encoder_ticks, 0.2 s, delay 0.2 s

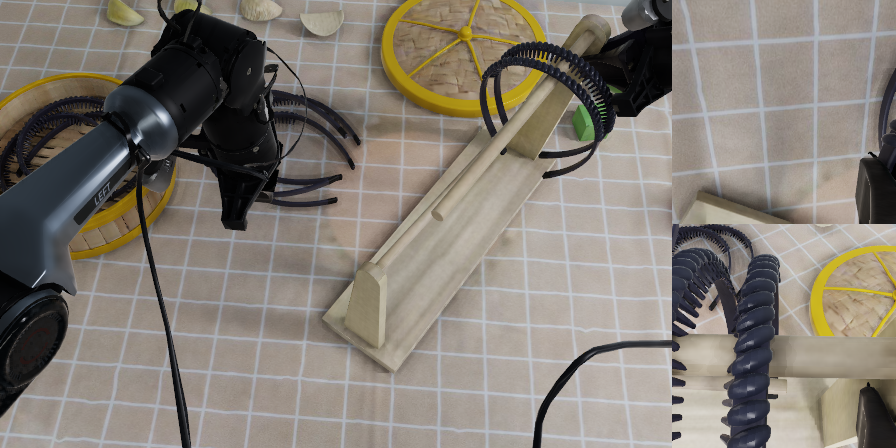R joints -4 126 -118 50 66 -77, 544 -187 194, 42 67 -62, 86 -52 2, 11. L joints -21 118 -103 -2 72 -110, 416 128 100, 10 -7 -99, 99 -2 10, 2. Camera 6 0 753, 50 6 -86, 12 -99 0
2001,3482,702,2615,2802,1173,11,1811,3387,871,2030,2866,799,2

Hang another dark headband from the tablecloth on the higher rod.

2001,3482,702,2615,2802,1173,6,1800,3350,919,2037,2804,879,0
